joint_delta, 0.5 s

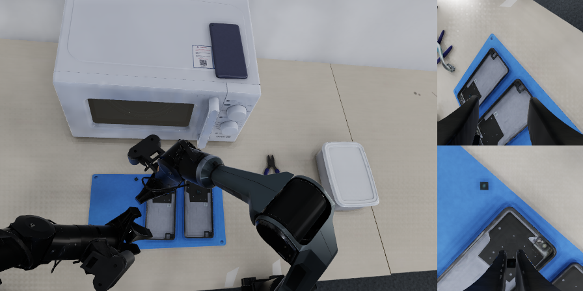R joints 42 108 -61 -2 38 4, 270 -63 51, 11 9 -99, 63 -78 0, 7. L joints -55 84 -27 73 -23 11, 122 -12 130, 8 -74 -67, -52 54 -66, 41. Camera -5 -10 867, 41 -22 -88, -8 -98 21

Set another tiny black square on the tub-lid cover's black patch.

R500520514497465503495 L500500500500500500502
